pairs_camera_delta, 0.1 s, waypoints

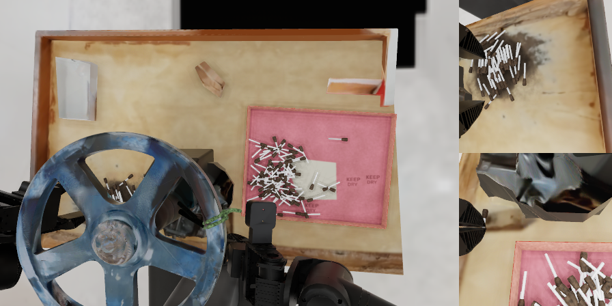R 5 192 868, -28 -9 96, 96 4 28, 0. L -299 98 820, 36 3 93, 18 -98 -4, 52. Camera 874, -11 2 -99

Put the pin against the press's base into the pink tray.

R: position x=+6 y=+5 z=-15 rotation rx=-0.2 ry=+0.8 rz=+0.5 grip=+41 | L: position x=+0 y=+0 z=+0 rotation rx=-0.2 ry=+0.1 rz=-0.4 grip=-1
